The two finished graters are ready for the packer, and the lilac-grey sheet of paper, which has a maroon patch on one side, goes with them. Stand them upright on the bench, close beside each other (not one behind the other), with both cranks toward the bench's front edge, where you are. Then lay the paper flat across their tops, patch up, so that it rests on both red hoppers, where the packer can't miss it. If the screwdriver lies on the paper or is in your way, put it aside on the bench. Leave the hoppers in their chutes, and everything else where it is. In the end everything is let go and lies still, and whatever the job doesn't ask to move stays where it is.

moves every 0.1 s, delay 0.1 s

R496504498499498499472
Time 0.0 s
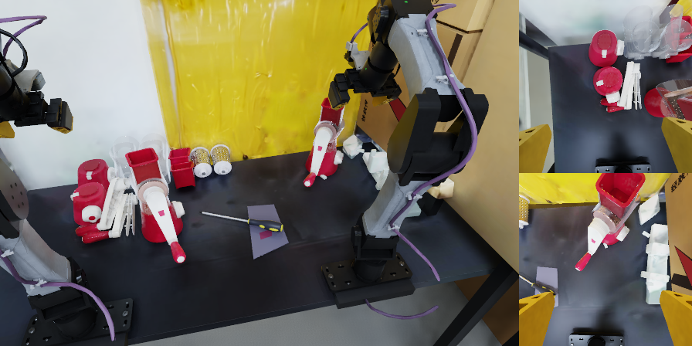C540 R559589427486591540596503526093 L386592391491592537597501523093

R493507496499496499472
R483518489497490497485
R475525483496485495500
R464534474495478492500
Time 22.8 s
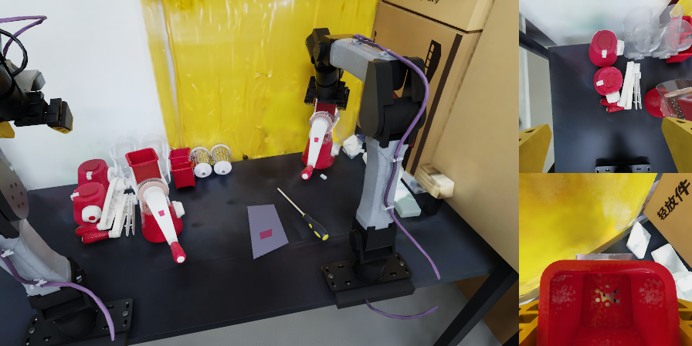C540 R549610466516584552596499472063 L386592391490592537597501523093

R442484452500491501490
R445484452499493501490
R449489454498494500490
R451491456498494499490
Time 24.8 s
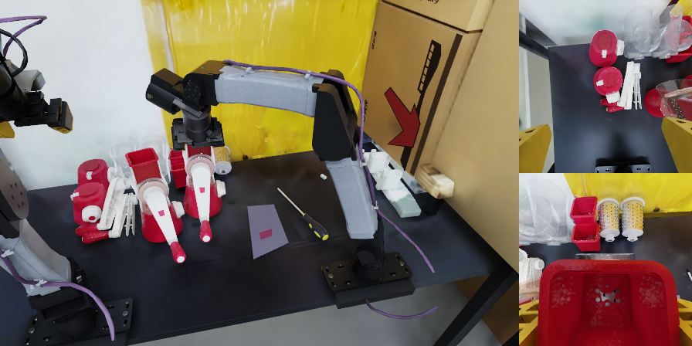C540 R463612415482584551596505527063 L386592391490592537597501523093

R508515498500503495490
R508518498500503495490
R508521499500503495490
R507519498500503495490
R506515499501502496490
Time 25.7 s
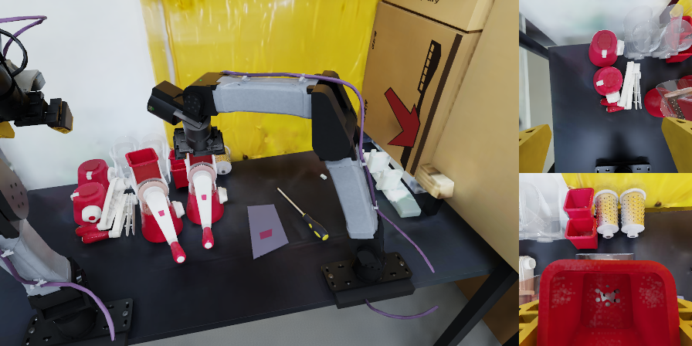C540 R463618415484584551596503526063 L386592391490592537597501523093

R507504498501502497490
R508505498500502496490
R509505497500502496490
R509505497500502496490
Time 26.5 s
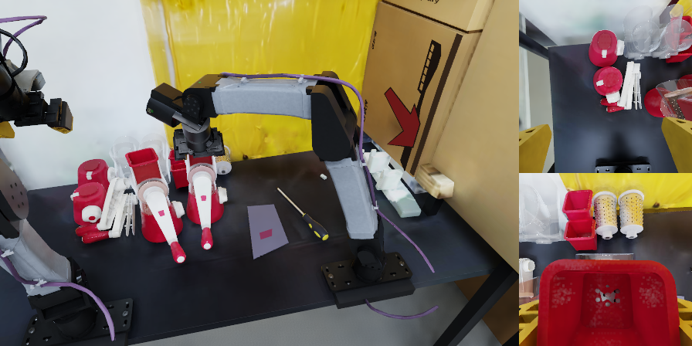C540 R463618415484583553597502525063 L386592391490592537597501523093

R506503498499500497490
R506503498499500497490
R505503499499500497490
R504502499
R504502499
R504502499
R504502499
R504502499
R504502499
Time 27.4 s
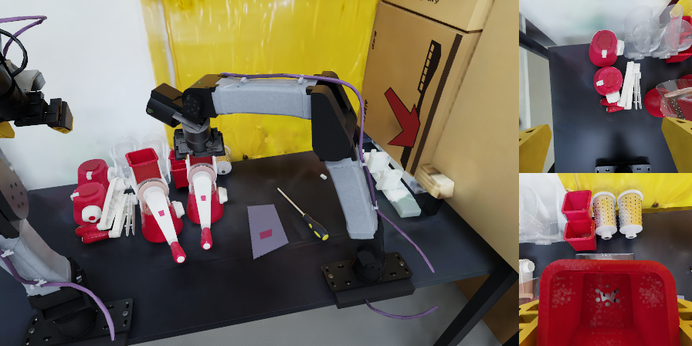C540 R463618415485583553597503524063 L386592391490592537597501523093

R504502499
R504502499
R504502499
R503502499
R503502499
R503502499499499498532
R503502499499499498532
R502502498499499498527
R493499500500500504500
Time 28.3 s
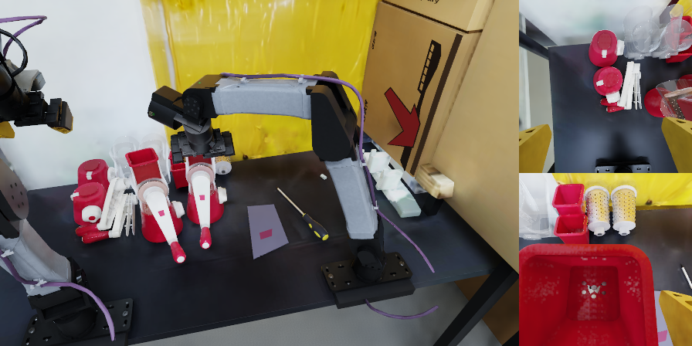C540 R466619414489585552597497524092 L386592391490592537597501523093

R492498501500500504500
R492498502500500504500
R492498501500500504500
R492498501500500504500
R492498501500500504500
R494494498500500504500 L505501499
R495490494500500503500 L510502499501498500500
R497477487500500503500 L524504497501496501500
R499465479500500503500 L535505494503492501500
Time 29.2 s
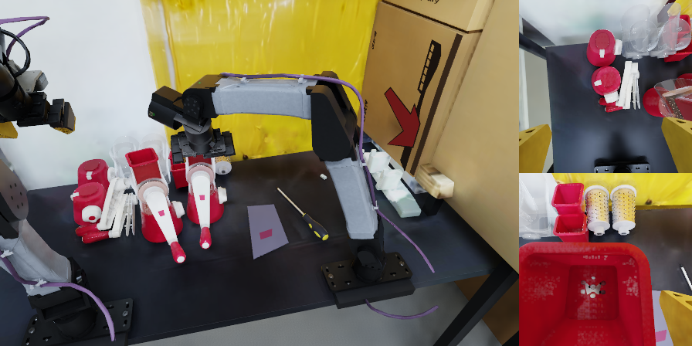C540 R466619414489585552597498525092 L388593391492593537598500522093

R503453470 L544504491505488502500
R510448465 L546503490507484502500
R529453474 L545504491508481503500
R545460485500503498500 L543505493508478503500
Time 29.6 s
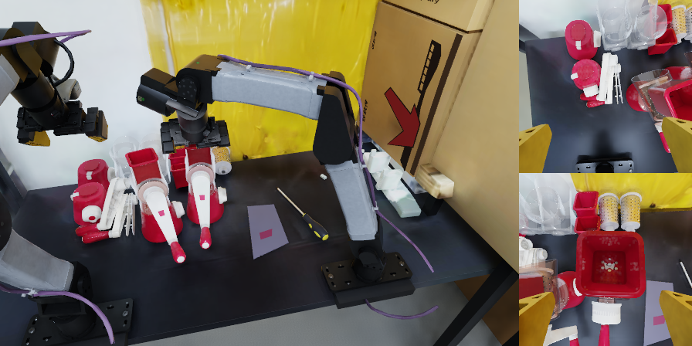C540 R464605406483584552596503528092 L407596388491592537598501522093

R569472501500504497500 L541506494509476503500
R581477511500503497500 L541506494509474502500
R588481518500503497500 L539508493508473502500
R583481519 L537511493506473503500
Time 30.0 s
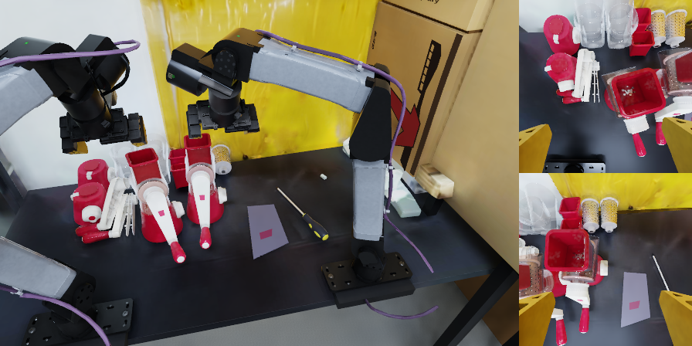C540 R484594405485583553597503524092 L427599386487590542595499531093

R578484515498497499500 L529508493506475504500
R575488514497495498500 L522502494507478504500
R573489513496494498500 L510495495508481503500
R570488512496493498500 L502493496507485504500
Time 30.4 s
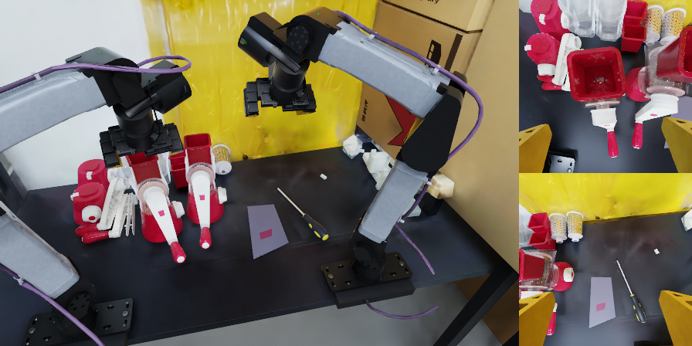C540 R514586413487582555598503519092 L443604384480589541590499545093

R561491510495491498500 L494493497505489504500
R552494508495490498500 L490493498504492505500
R535497505495488498500 L489494499503495505500
R523496504496488500500 L489493499502497506500
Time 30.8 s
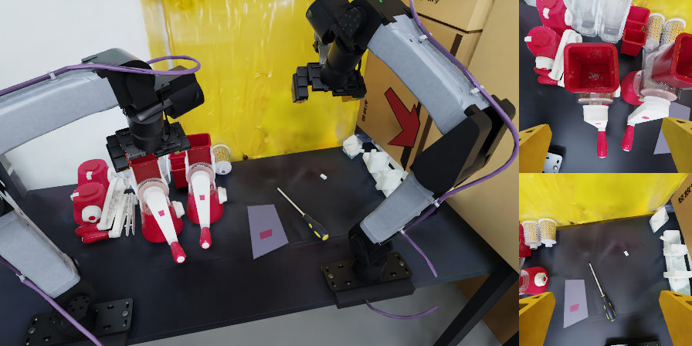C540 R539581418490583554599502515092 L445604384478588542585496552093

R510494502498488502500 L490494499501498506500
R504493502500490503500 L490494499501498506500
R496494501500491503500 L492495499501498505500
R493495501500493503500 L494497499501499504500
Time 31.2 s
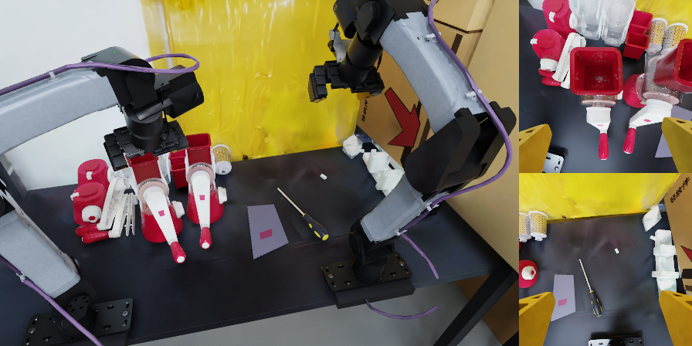C540 R546581419489585551598500520092 L443603384475587543584498554093

R492495501501495504500 L497499499
R493496502501497504500
R494496502501498504500
R494496503501498504500
